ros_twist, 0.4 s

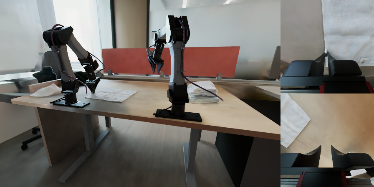R 373 -145 176, 39 28 -88, 65 -76 5, 37. L 231 317 22, 29 -5 -96, -10 -99 3, 9. Camera -583 -277 274, 93 25 -27, 26 -97 0

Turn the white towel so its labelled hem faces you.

right_twist: {linear: {x: 0.000, y: 0.000, z: 0.000}, angular: {x: 0.00, y: 0.00, z: 0.00}}
right_gripper: {position: 0.038}
left_twist: {linear: {x: -0.029, y: -0.005, z: -0.002}, angular: {x: 0.00, y: 0.02, z: 0.13}}
left_gripper: {position: 0.000}
